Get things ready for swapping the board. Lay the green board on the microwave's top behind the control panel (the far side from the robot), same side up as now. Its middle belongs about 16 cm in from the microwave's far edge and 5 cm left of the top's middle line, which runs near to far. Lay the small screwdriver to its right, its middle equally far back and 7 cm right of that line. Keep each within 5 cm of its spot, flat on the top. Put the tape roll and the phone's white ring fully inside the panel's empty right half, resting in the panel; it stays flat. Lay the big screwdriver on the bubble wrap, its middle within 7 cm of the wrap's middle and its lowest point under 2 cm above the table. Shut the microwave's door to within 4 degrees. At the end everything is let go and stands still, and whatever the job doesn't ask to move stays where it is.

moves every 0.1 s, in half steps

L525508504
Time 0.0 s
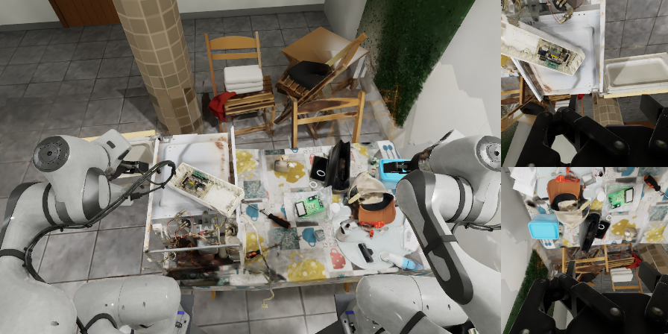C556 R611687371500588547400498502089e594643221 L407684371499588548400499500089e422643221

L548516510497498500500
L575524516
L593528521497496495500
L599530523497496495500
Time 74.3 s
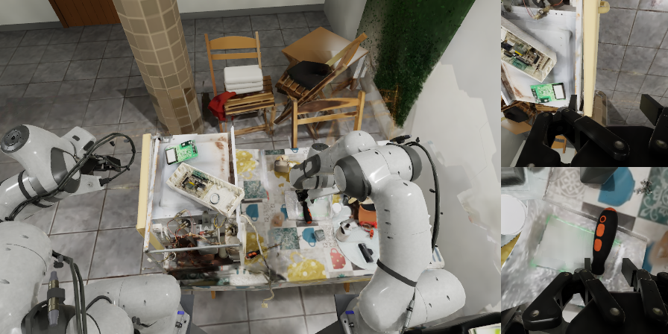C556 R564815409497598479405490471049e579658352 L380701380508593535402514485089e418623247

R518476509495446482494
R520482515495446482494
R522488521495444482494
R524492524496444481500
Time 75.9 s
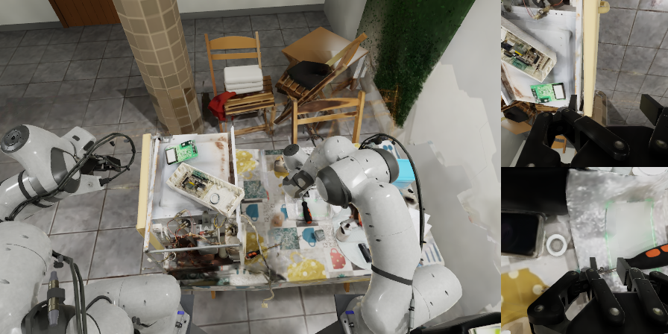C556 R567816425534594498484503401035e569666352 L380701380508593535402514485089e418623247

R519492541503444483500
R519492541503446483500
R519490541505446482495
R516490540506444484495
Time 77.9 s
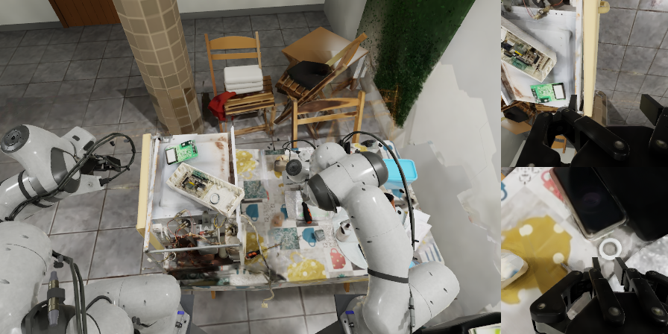C556 R571820442535587534570500429028e564673353 L380701380508593535402514485089e418623247

R506482508504496495500
R505484507504498495500
R502488503
R500490500
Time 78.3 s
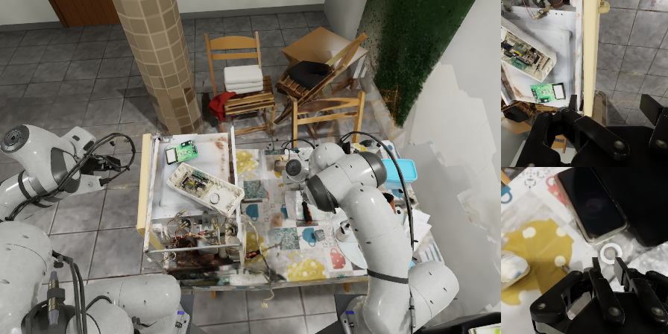C556 R571818443536586536572499431028e563673353 L380701380508593535402514485089e418623247

R500492497
R502494496
R502496496
R502496496
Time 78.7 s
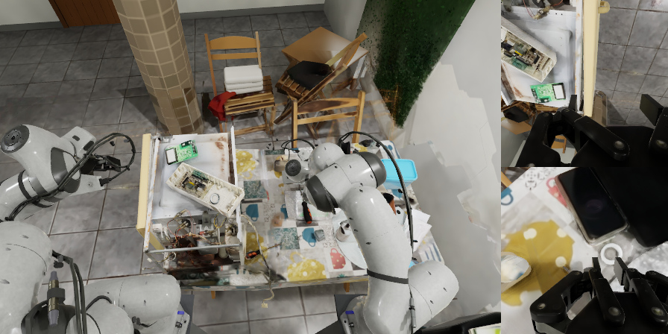C556 R571818443536586536572500430028e563673353 L380701380508593535402514485089e418623247

R502496496
R502496496
R502496496
R502498496
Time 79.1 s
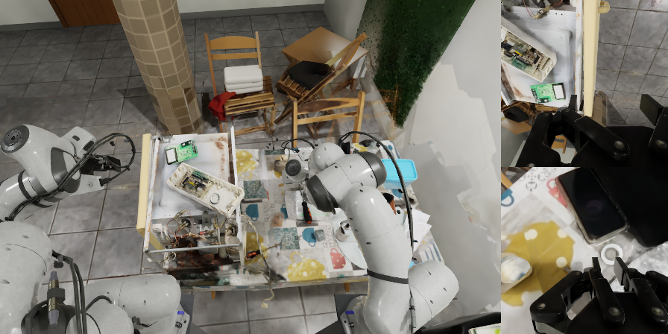C556 R571818443536586537571500430028e563673353 L380701380508593535402514485089e418623247

R503498493
R504498495
R502500496
hold
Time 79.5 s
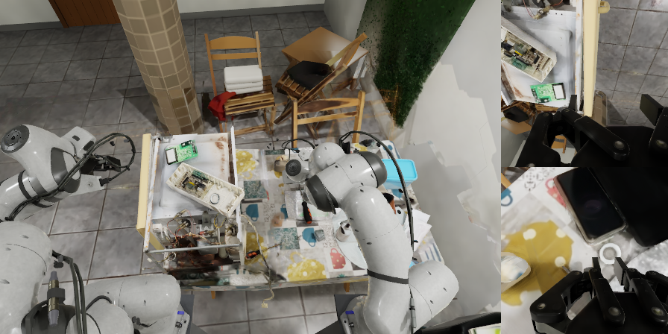C556 R571817443536586536571500430028e563672353 L380701380508593535402514485089e418623247

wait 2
R506516505
R514532512
R518546519
R523562526
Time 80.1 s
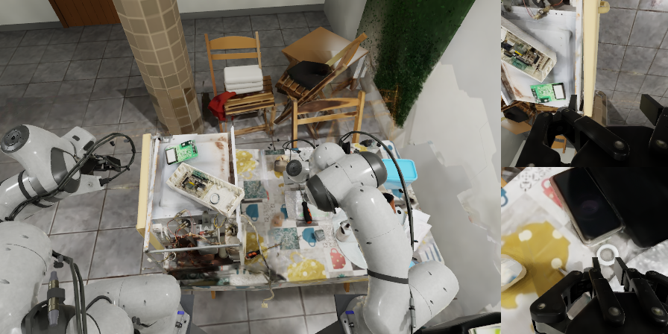C556 R573818442537586536571499429028e563672353 L380701380508593535402514485089e418623247

R520566532
R514566534
R506560533
R499552530501496504500
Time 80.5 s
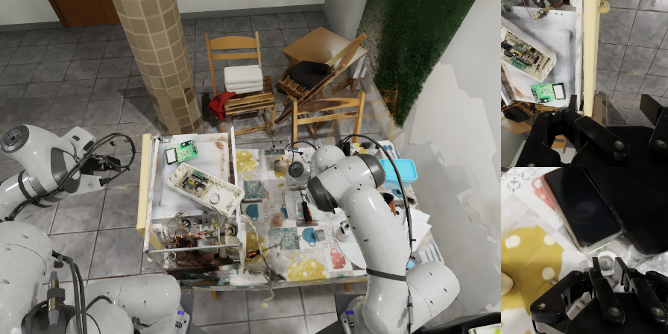C556 R577824444538585535570498429028e565678355 L380701380508593535402514485089e418623247

R495546528501496504500
R496542525501496504500
R494536523501496504500
R494532519501496504500
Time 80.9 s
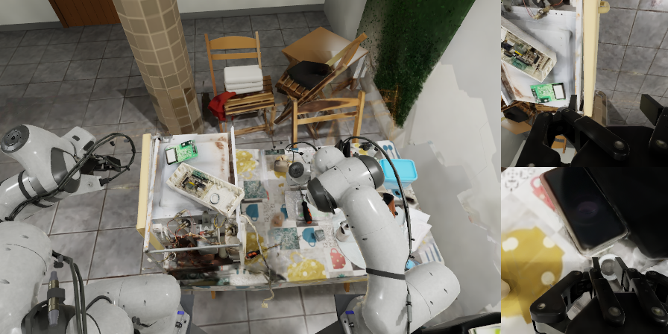C556 R578827446538585535570498429028e566681356 L380701380508593535402514485089e418623247

R491530516499496506500
R490528514499496506500
R490526514499496506472
R492526513499496506472
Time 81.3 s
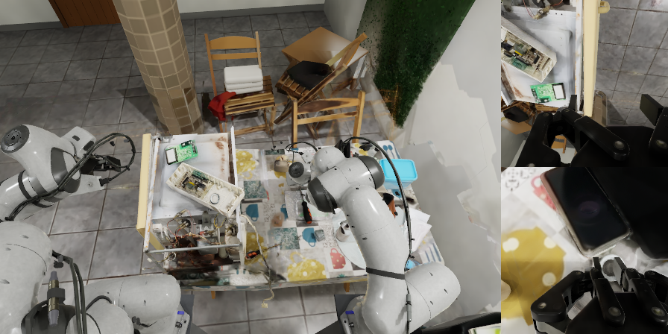C556 R577828446538586535570499429021e566682356 L380701380508593535402514485089e418623247

R492524510500494503474
R494518509500496503484
R495516503500496503491
R497516500500498503492
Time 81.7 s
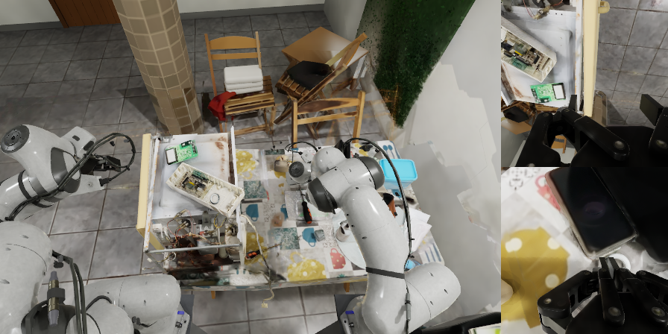C556 R577828448537586536571499430008e567683357 L380701380508593535402514485089e418623247

R496516498500500503492
R497516495
R497516495
R497516495
R497516495
R489494488
R483472483
R472438471
R463406460
R457374449
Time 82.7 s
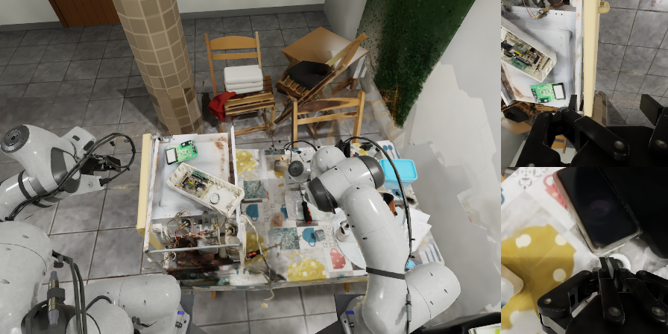C556 R574826448535586537572500431008e566682357 L380701380508593535402514485089e418623247

R454352442
R449342433
R470376436495504496492
R468376432494504495492
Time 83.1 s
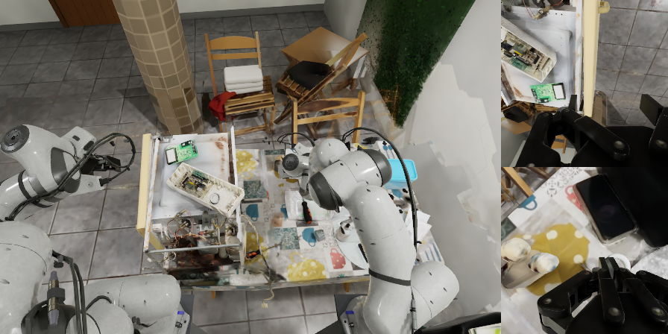C556 R564808446532586539573503432008e564666350 L380701380508593535402514485089e418623247

R465376429494506495492
R454364427495506493492
R446354426495506493492
R445350424495504493492
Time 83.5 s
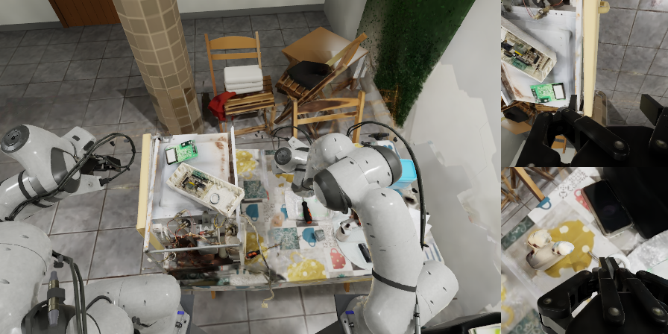C556 R555793442533586539573503432008e565654344 L380701380508593535402514485089e418623247

R459368427495504493492
R474388431495504493492
R495424440494506495492
R509452447494506495492
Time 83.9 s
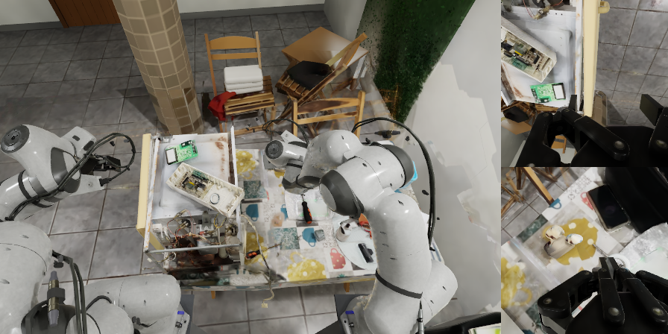C556 R547780438533586539573503432008e565645337 L380701380508593535402514485089e418623247

R518472456494506495492
R519480460497504495492
R518480463497504495492
R515478465497504495492
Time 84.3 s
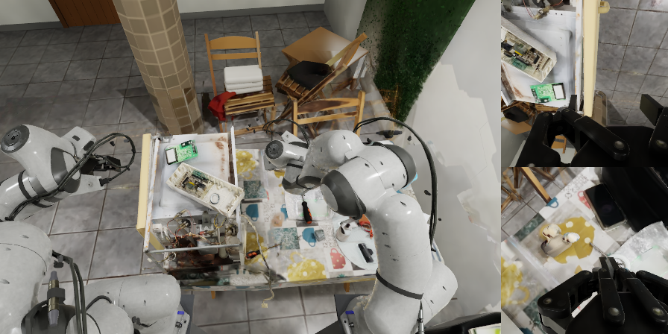C556 R548779436534586537573501431008e566644336 L380701380508593535402514485089e418623247

R513476469498504497492
R507478478
R504486485
R503494493
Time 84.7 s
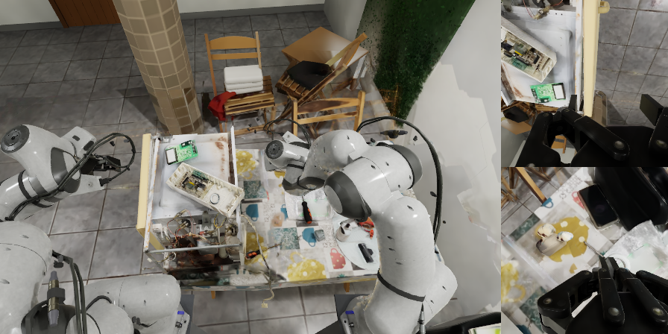C556 R549776433535586536572500430008e567641334 L380701380508593535402514485089e418623247

hold
R502506506
R501506509
R499506508
